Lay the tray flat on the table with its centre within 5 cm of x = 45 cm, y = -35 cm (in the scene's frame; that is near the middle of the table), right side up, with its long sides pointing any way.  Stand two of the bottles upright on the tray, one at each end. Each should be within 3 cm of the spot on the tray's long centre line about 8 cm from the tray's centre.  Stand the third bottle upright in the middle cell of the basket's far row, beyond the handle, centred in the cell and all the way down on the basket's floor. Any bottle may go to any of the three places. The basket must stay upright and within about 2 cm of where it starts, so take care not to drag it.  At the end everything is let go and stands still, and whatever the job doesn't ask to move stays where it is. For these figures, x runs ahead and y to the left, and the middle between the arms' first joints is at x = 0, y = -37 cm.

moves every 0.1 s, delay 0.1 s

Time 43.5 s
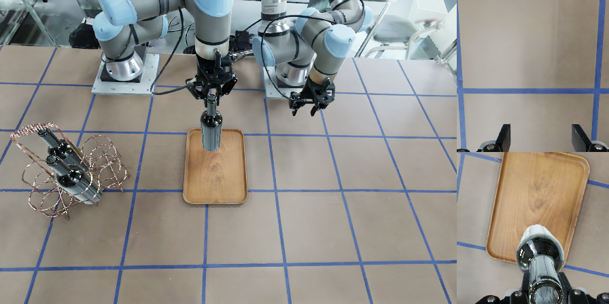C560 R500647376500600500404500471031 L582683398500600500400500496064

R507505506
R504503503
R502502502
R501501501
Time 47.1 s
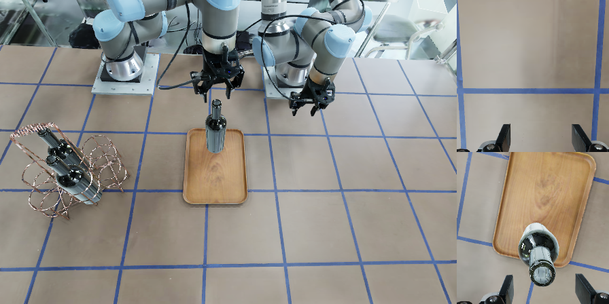C560 R502644378500600500404500471065 L582683398500600500400500496064

hold
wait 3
R497501498
R488500492501500499500
R475500483501500497500
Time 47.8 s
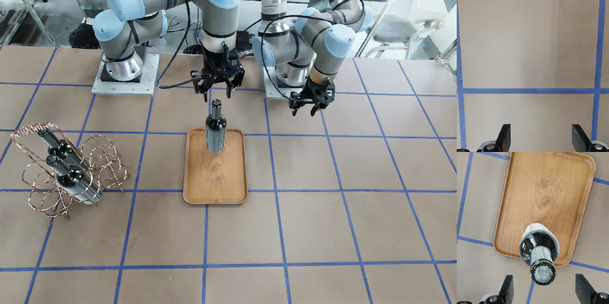C560 R502644377500600500404500471065 L582683398500600500400500496064

R458499473501500495500
R440498464500500492500
R423497458498500490500
R407496454497500488500
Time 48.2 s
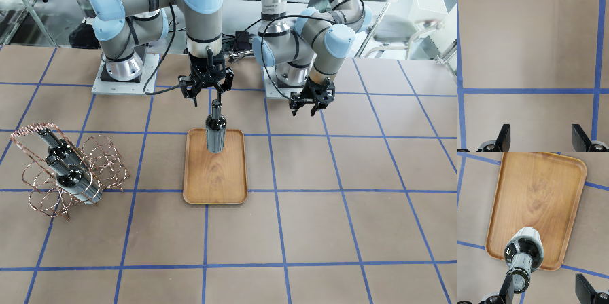C560 R491643370505600500404505471065 L582683398500600500400500496064

R393496454494501487500
R382496456492501487500
R373496461489501487500
R401497473491500491500
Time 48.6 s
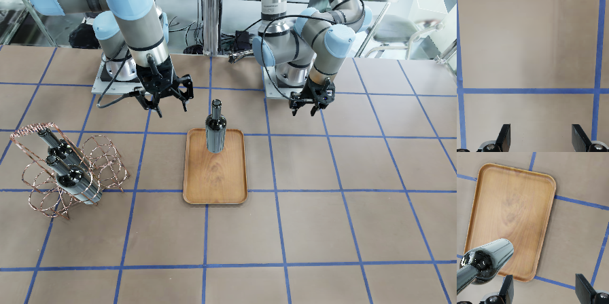C560 R466642359516599496405514471065 L582683398500600500400500496064

R398498478488500491500
R394498484486500493500
R385499489483501494500
R378499494480501496500
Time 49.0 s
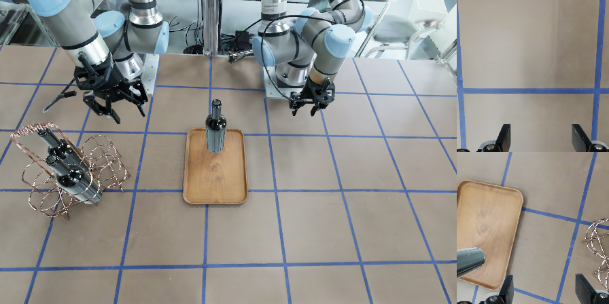C560 R440641353523596486406518470065 L582683398500600500400500496064

R378499501478501498500
R383500507478501501500
R391501512478501504500
R402501515480502506500
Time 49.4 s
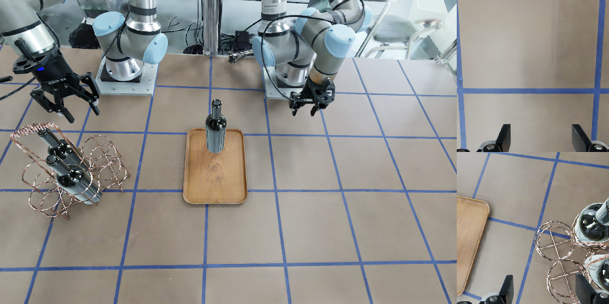C560 R411641353524592468406514468065 L582683398500600500400500496064

R414502517482502507500
R428502517484502507500
R443502515487501507500
R459502512491501505500
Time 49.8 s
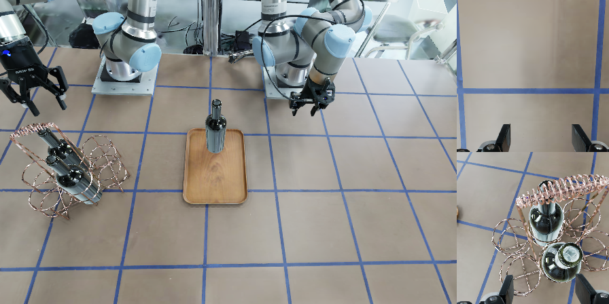C560 R391641356519587455405504468065 L582683398500600500400500496064

R474501508494501504500
R485501505497500502500
R493501503
R497501501
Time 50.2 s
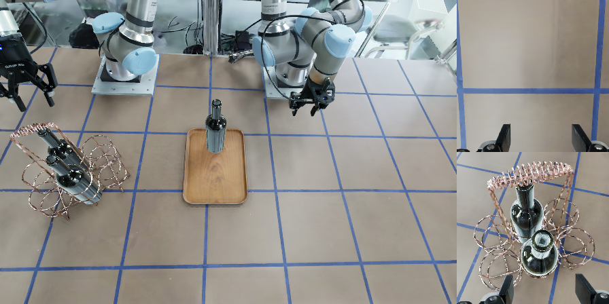C560 R385641358516585450405499468065 L582683398500600500400500496064

hold
hold
hold
R501505496500500500492
R503508491500500500492
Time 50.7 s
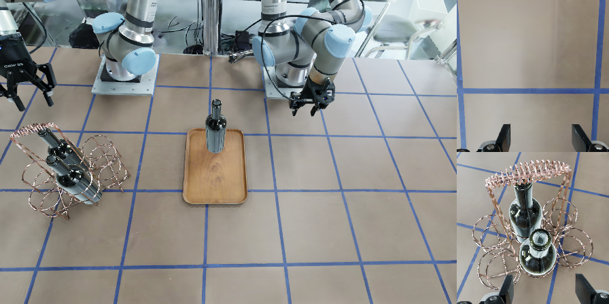C560 R385642358516585450405499468065 L582683398500600500400500496064

R504511487499500500492
R505513484
R506514483
R506515482499501499500
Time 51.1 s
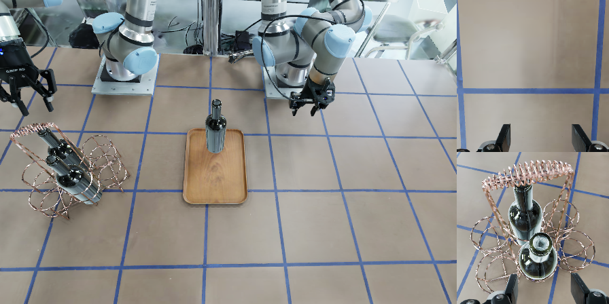C560 R386644355516585450405499468057 L582683398500600500400500496064

R505513485
R505513485
R505513484
R505514483
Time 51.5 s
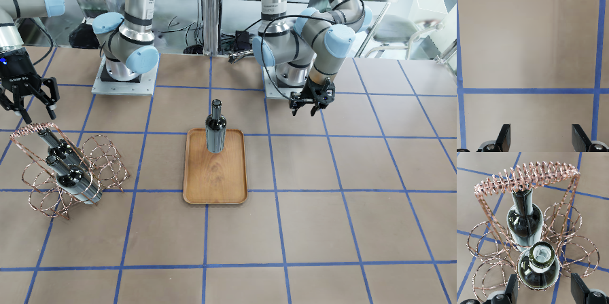C560 R387648351517584449405500469057 L582683398500600500400500496064

R506514482
R506515482499500499500
R506515481
R505512485
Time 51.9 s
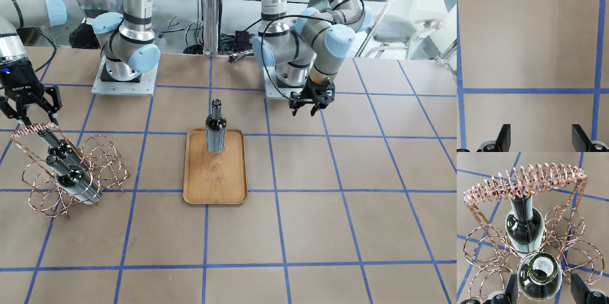C560 R388651347517584449405500469057 L582683398500600500400500496064

R504509489
R503505493
R502503496
R501501498
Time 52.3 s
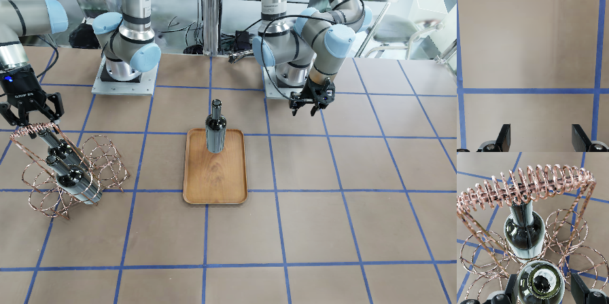C560 R389653344518584448405501468057 L582683398500600500400500496064

R501501498500500500460
R500501499500500500460
R500501499500500500460
hold
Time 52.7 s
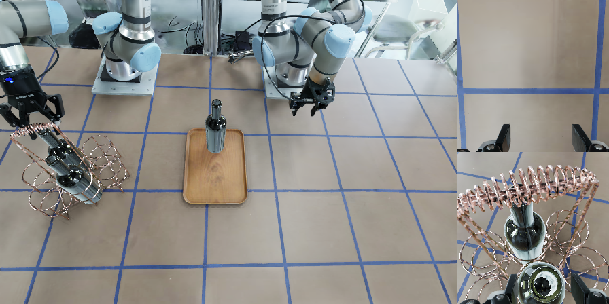C560 R389653344518584448405501468043 L582683398500600500400500496064

R500500500500500500460
R500500500500500500470
R501494498501500501470
R501488497502500501470
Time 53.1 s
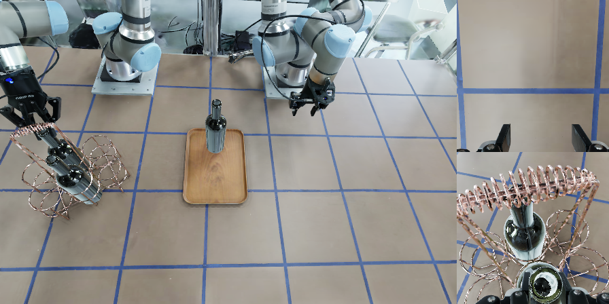C560 R389653344518584448405501468031 L582683398500600500400500496064

R502483495503500501490
R502478494504500502490
R503476493504500502490
R502480494503500502490
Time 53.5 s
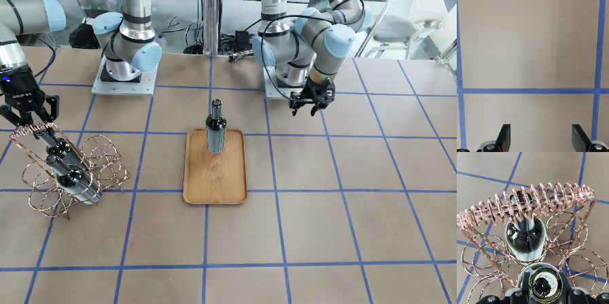C560 R390650343517585451405500469031 L582683398500600500400500496064

R502479496
R501478497
R501476498
R500474499
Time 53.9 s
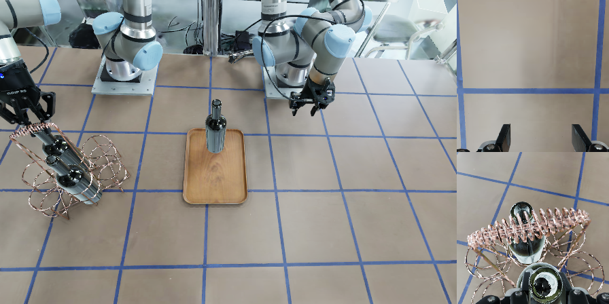C560 R390645342516587453405500469031 L582683398500600500400500496064

R500473499
R500473500
R500473500
R500473500
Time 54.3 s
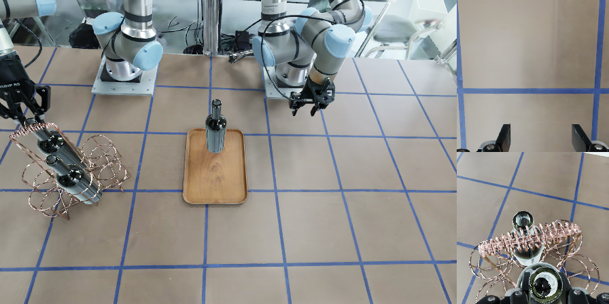C560 R390639342516587453405500469031 L582683398500600500400500496064

R500478500
R500478500
R500478500
R500476500
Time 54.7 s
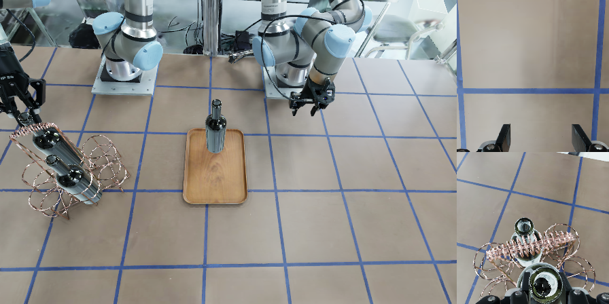C560 R390634342516587453405500469031 L582683398500600500400500496064

R500475500
R500473500
R500473500
R500473500
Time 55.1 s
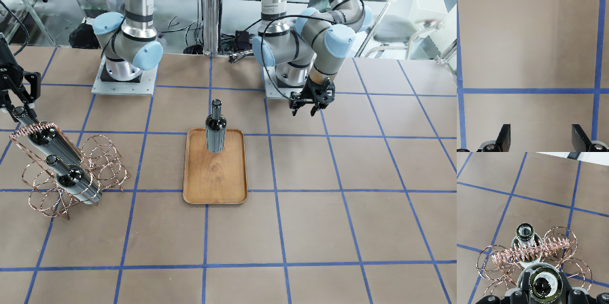C560 R390629342516587453405500469031 L582683398500600500400500496064

R500473500
R500478500
R500484500
R500489500
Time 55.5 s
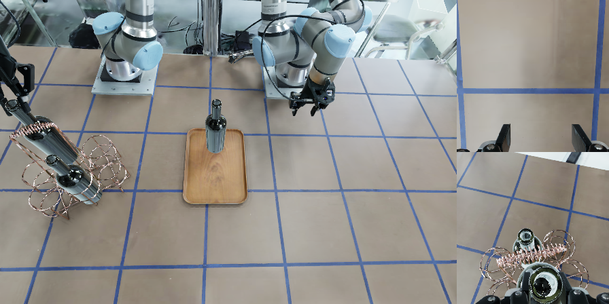C560 R390623342516587453405500469031 L582683398500600500400500496064

R500493500
R500496500
R500497500
hold
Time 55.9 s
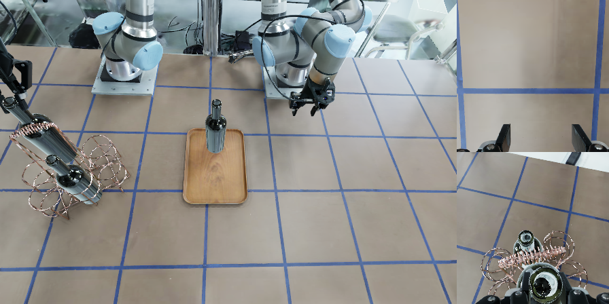C560 R391622342516587452405500469031 L582683398500600500400500496064

hold
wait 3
R497497519
R497492553
R499492570
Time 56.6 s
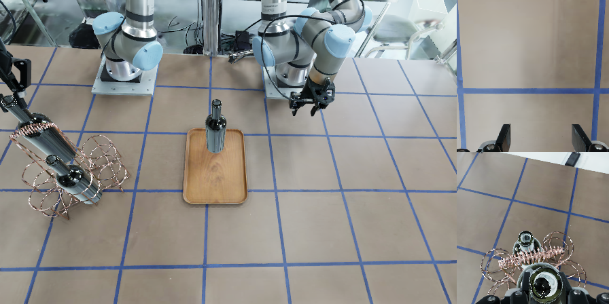C560 R390621344515586452405499468031 L582683398500600500400500496064

R500494561
R502497543
R502499524
R501500512
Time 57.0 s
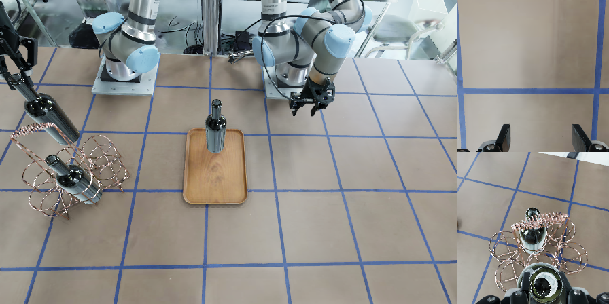C560 R390619358515586452405499469031 L582683398500600500400500496064

R501501506
R500501502
hold
hold
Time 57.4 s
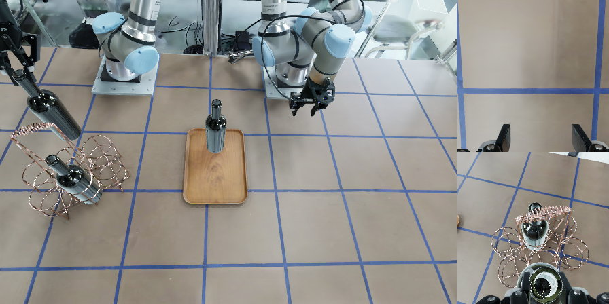C560 R390619360515586452405500469031 L582683398500600500400500496064

R500500498
hold
hold
hold
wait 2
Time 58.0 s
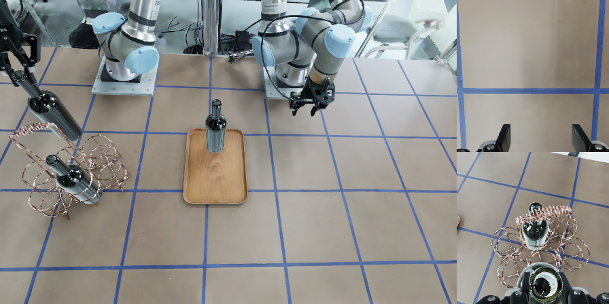C560 R390619359516587452405500469031 L582683398500600500400500496064

R507499499
R527499496501500500490
R554498493
R581495492
R599493493
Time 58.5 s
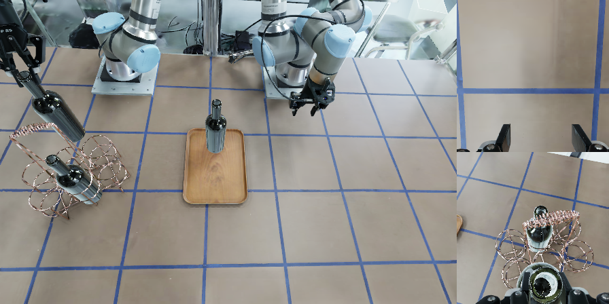C560 R398618358515587453405500469031 L582683398500600500400500496064

R602492497
R587492501499501500490
R561494502
R537496503
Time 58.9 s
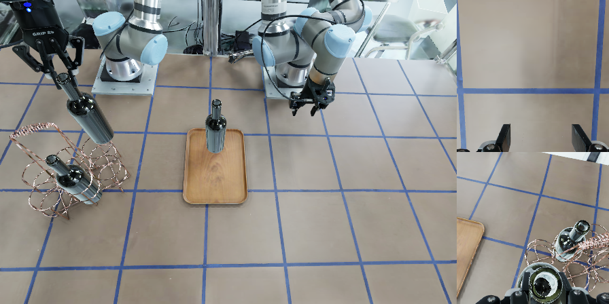C560 R420617357515587453405500469031 L582683398500600500400500496064

R519499502
R509500502
R504501501
R502501501
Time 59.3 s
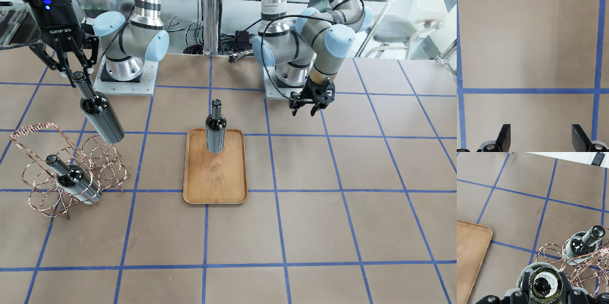C560 R425616357515586452405499469031 L582683398500600500400500496064

hold
hold
R502502498
R510505489501500500490
R523509477502500500490
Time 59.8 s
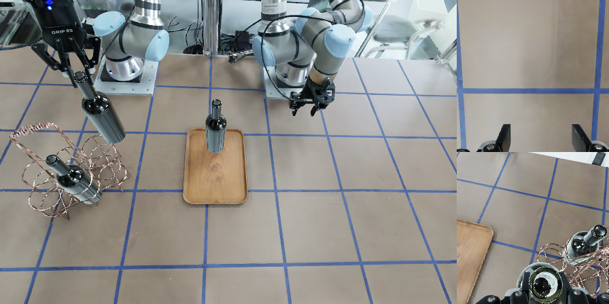C560 R426616357515587452405499469031 L582683398500600500400500496064

R542516463503500500490
R564523450503500501490
R589532443
R613542441
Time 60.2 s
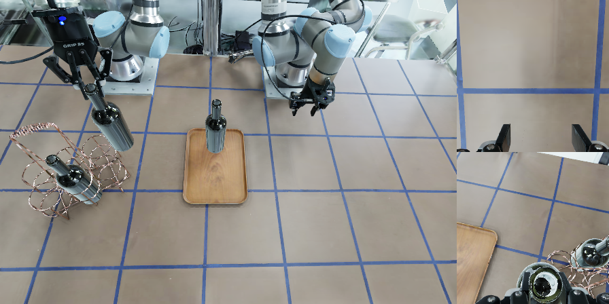C560 R437621348515588455405500469031 L582683398500600500400500496064

R595535455
R610542462499501501490
R622548471
R599539480
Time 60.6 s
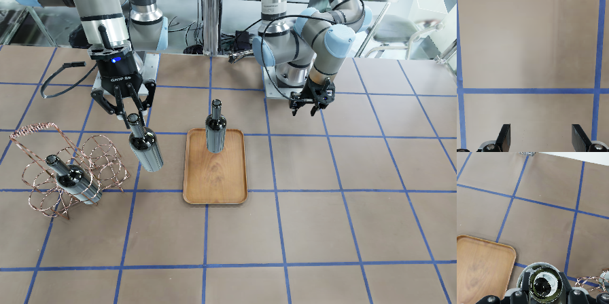C560 R462631337514588455405499470031 L582683398500600500400500496064

R610544488497501500490
R609544496496501499490
R606543503496501499490
R588536506497501499490
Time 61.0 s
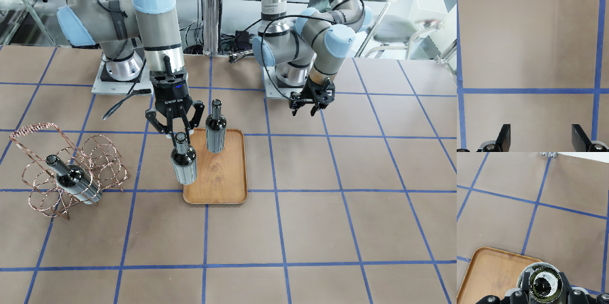C560 R489641335513587453404499470031 L582683398500600500400500496064

R561525506
R536515504
R519508501
R509503500
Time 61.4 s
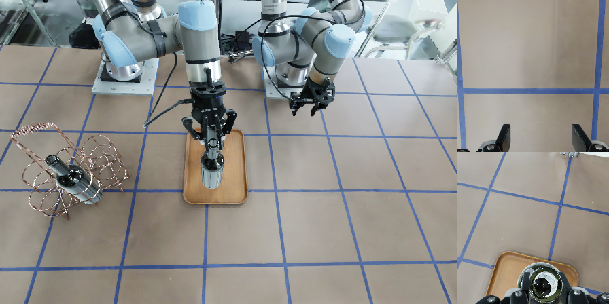C560 R502647336514587452404499471031 L582683398500600500400500496064

R503501499
hold
R497498499
R496498499
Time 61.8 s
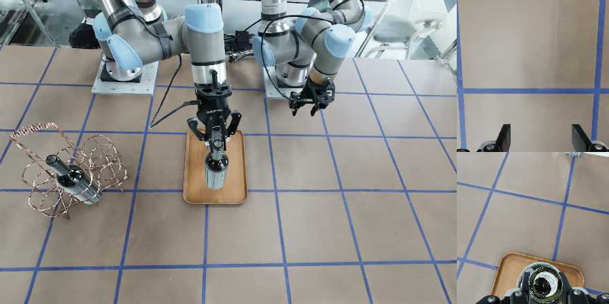C560 R505648336514586451404499471031 L582683398500600500400500496064

R496498499
R497498500
R498499500
hold
hold
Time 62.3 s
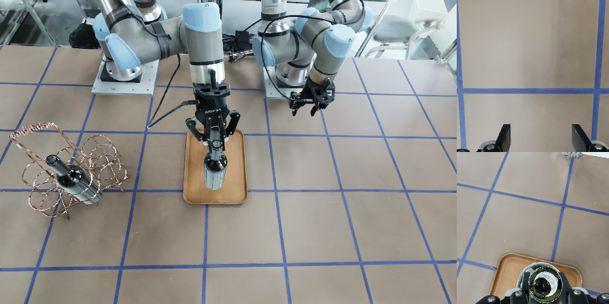C560 R504648336514586451404499471031 L582683398500600500400500496064

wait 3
R502506501
R502512501499500499490
R503518501
R502519501
R502516501
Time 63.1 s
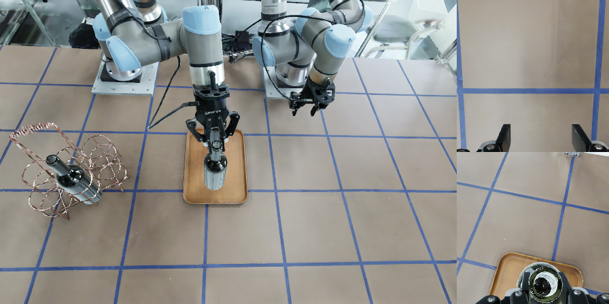C560 R504650336514586451404499471031 L582683398500600500400500496064

R502512500
R501508500
R501506500
R501505500
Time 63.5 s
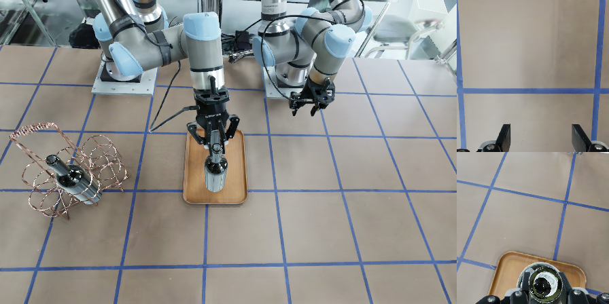C560 R504653337514586451404499471031 L582683398500600500400500496064

R501505500
R501504500500500500534
R500504499500500500534
R500503499500500500534
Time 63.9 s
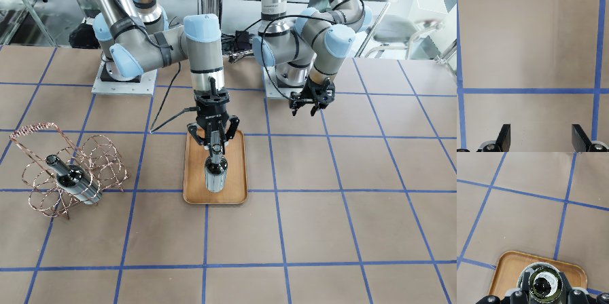C560 R504654337514586451404499471031 L582683398500600500400500496064

R500502499500500500534
R500496500500500500528
R500490500500500500511
R500484500
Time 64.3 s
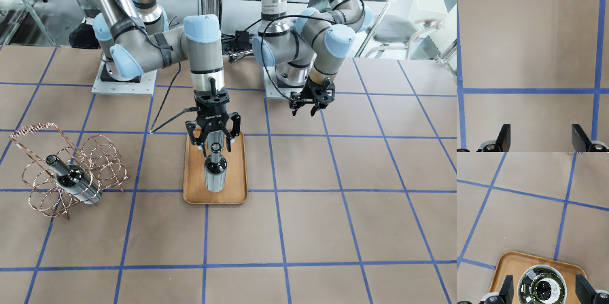C560 R504654337514586451404499471064 L582683398500600500400500496064

R500478499
R500476499
R500474500
R500479500
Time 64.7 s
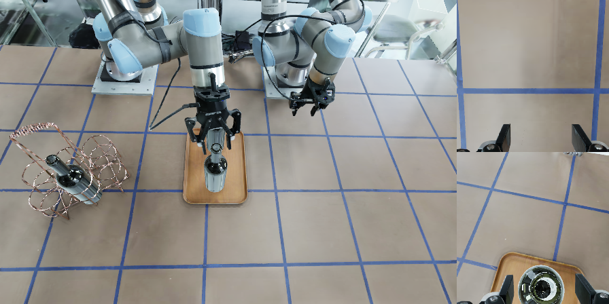C560 R504649337514586451404499471064 L582683398500600500400500496064

R500479500
R500478500
R500477500
R501475500
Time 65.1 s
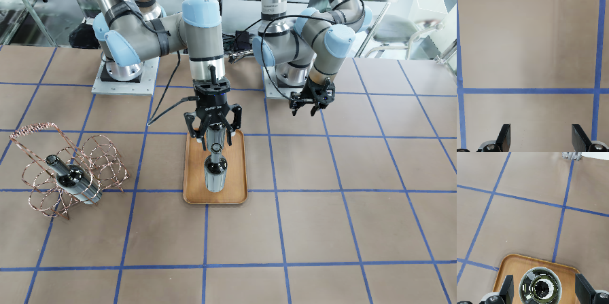C560 R504644337514586451404499471064 L582683398500600500400500496064

R501474500
R501474500
R500478500
R500484500
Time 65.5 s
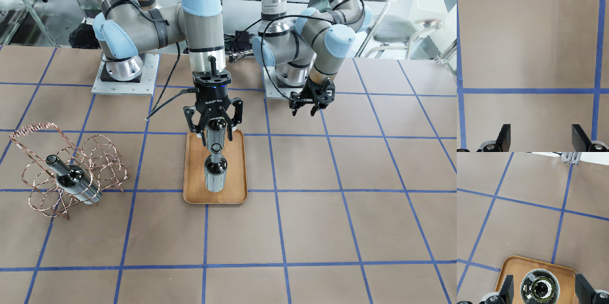C560 R504639337514586451404499471064 L582683398500600500400500496064

R500490500
R500494500
R500496499
R500498499
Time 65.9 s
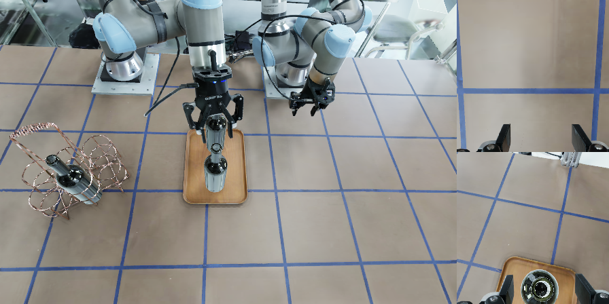C560 R504636337514586451404499471064 L582683398500600500400500496064

hold
hold
hold
hold
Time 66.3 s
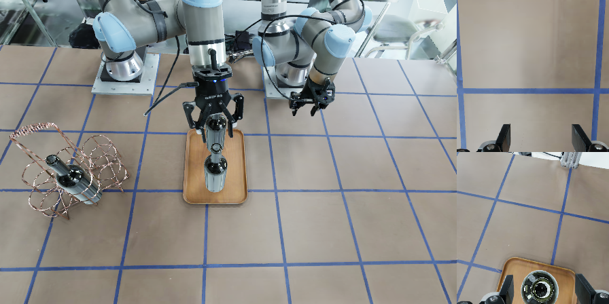C560 R504636337514586451404499471064 L582683398500600500400500496064

hold
hold
hold
hold
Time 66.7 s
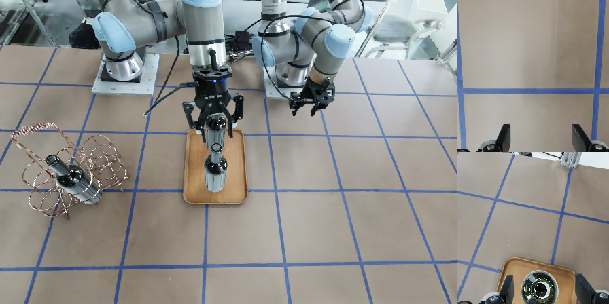C560 R504636336515586451404500471064 L582683398500600500400500496064

hold
hold
hold
hold
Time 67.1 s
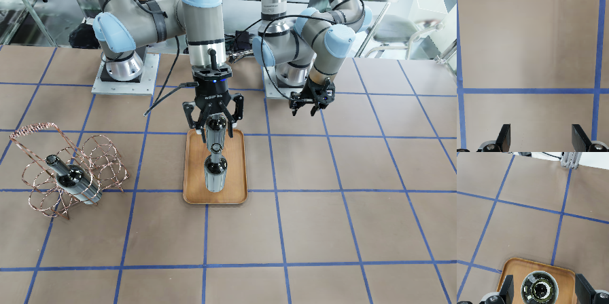C560 R504636336515586451404500471064 L582683398500600500400500496064

hold
hold
hold
hold
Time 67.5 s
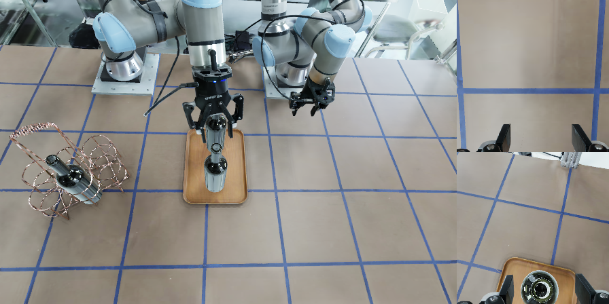C560 R504636336514586451404500471064 L582683398500600500400500496064

done
